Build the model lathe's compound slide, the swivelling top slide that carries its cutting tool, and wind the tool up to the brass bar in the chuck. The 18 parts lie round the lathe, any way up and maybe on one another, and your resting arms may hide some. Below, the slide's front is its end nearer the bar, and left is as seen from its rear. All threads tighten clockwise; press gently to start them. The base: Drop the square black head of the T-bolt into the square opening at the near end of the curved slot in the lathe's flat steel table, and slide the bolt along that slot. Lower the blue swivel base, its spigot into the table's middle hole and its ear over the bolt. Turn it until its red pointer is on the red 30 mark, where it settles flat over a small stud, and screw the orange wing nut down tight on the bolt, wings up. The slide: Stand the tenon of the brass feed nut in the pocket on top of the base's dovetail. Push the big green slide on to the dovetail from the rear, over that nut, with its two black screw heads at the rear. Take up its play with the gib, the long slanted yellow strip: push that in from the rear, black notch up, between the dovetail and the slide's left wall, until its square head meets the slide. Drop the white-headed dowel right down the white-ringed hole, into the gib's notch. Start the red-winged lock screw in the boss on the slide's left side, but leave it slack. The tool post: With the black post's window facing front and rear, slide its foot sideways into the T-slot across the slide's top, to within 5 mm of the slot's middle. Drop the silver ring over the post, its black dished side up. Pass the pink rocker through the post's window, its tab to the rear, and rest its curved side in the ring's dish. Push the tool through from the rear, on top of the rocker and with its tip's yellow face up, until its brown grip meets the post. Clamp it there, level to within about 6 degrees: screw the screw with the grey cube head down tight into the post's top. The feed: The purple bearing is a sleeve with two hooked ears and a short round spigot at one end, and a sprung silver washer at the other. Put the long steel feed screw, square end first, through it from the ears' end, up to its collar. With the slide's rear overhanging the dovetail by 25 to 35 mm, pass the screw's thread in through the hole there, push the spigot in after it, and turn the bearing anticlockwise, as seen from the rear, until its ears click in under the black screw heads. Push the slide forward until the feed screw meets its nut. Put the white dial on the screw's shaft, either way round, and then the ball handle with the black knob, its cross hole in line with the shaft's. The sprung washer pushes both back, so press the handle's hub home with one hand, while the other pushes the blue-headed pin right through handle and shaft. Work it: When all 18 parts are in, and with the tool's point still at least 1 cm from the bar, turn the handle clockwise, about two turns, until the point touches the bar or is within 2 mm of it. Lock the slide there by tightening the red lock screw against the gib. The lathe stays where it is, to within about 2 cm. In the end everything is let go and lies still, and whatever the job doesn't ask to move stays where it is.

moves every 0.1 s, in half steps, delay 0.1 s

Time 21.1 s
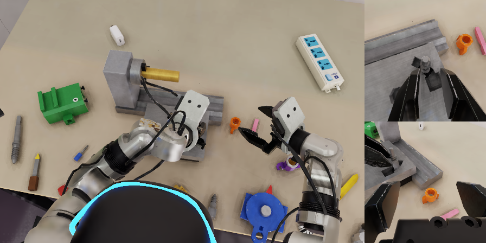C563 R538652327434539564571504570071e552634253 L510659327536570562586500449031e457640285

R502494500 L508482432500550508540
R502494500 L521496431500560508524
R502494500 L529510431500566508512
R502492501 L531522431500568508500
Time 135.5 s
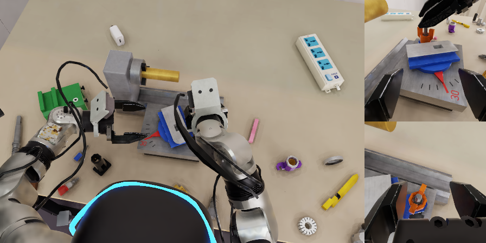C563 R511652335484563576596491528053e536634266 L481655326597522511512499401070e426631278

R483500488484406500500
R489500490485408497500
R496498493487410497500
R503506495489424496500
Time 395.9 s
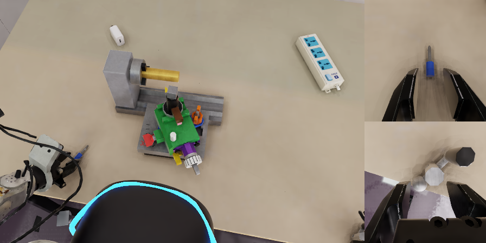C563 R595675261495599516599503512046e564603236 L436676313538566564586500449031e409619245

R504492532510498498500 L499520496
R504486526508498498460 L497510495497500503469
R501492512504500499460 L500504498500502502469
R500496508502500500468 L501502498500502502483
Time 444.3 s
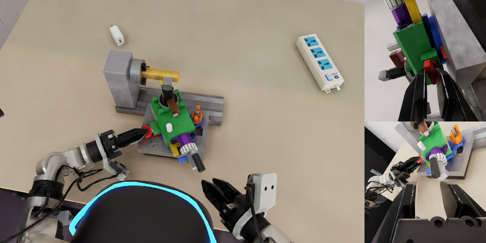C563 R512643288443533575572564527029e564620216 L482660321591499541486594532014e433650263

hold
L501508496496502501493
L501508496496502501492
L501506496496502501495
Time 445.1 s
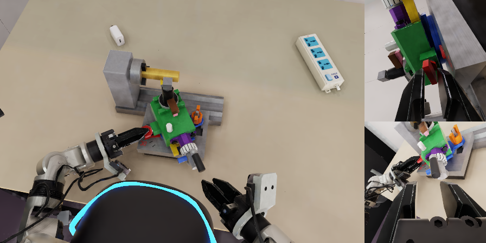C563 R512643288443533575572564527029e564620216 L482660322591500542485593533016e432650262

L456502480
L459500485
L460492489502498500529e462478488
L465480492505498497529e462474488
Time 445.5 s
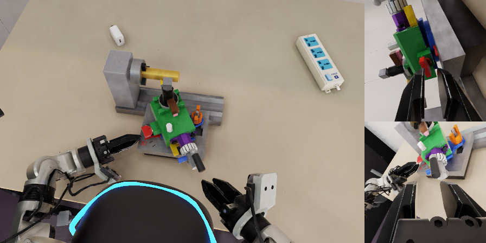C563 R512643288443533575572564527029e564620216 L477661318592502540484594531022e429648260

L463480490503498495518
L478474495504498491500
L474460496505498495500
L470446495505498495500
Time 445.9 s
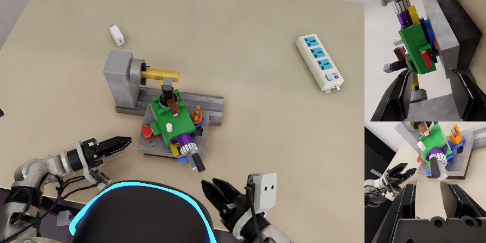C563 R512643288443533575572564527029e564620216 L472661316592503540484594530045e424645258

L475452500507498494500
L486466503507496494500
L493480506505496495500
L493484506505496497500
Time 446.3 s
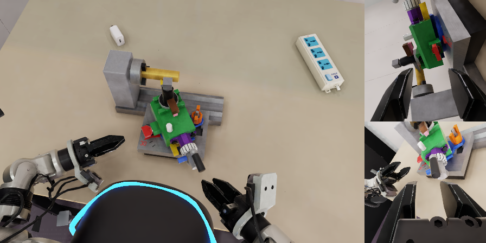C563 R512643288443533575572564527029e564620216 L469656315592502540484594531045e422643257

L496486507505498497500
L496486507505498497500
L496488507
L495492505
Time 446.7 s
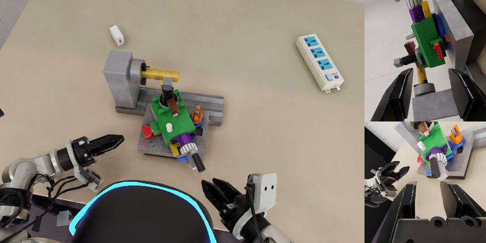C563 R512643288443533575572564527029e564620216 L469655315592501540485594532045e422643257

L497494503
hold
hold
hold
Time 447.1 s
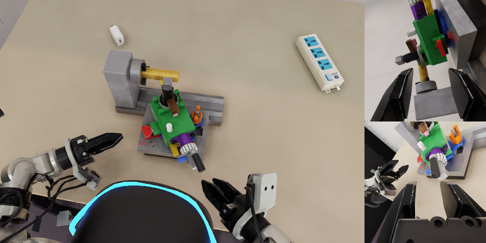C563 R512643288443533575572564527029e564620216 L468654315591500541486594532045e422643257

hold
hold
hold
hold
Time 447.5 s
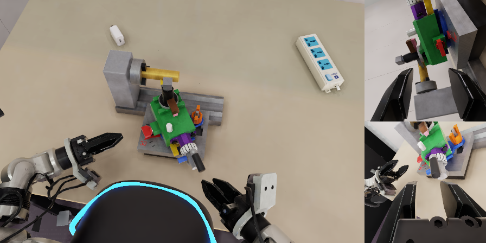C563 R512643288443533575572564527029e564620216 L468654315591500541486593533045e422643257

hold
hold
hold
hold
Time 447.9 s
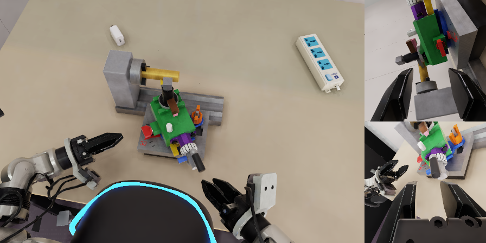C563 R512643288443533575572564527029e564620216 L468654315591500541486593533045e422643257

hold
hold
hold
hold
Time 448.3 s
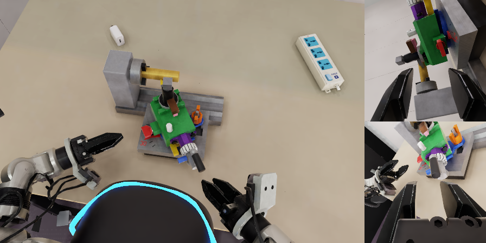C563 R512643288443533575572564527029e564620216 L468654315591500541486593533045e422643257

done
